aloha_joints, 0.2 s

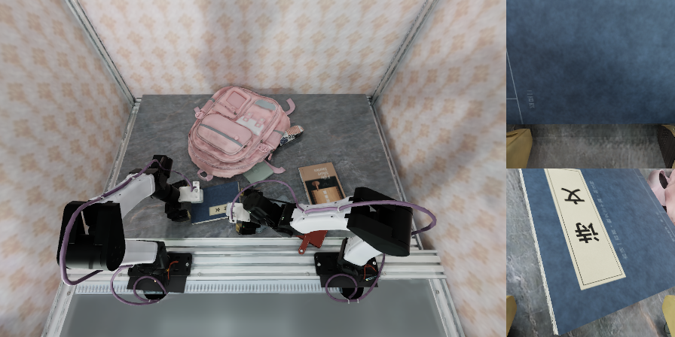R joints 67 92 36 12 9 -28, 179 44 35, 42 59 -69, 89 -13 43, 97. L joints 1 80 37 -43 18 81, 204 238 13, 4 -31 -95, -99 -12 0, 84. Camera -114 0 849, 49 0 -87, -1 -100 0
[0.010, 1.396, 0.641, -0.752, 0.319, 1.419, 0.86, 1.166, 1.610, 0.632, 0.212, 0.159, -0.496, 1.00]

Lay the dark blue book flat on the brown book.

[0.002, 1.410, 0.620, -0.731, 0.339, 1.437, 0.86, 1.229, 1.595, 0.617, 0.387, 0.222, -0.719, 0.93]
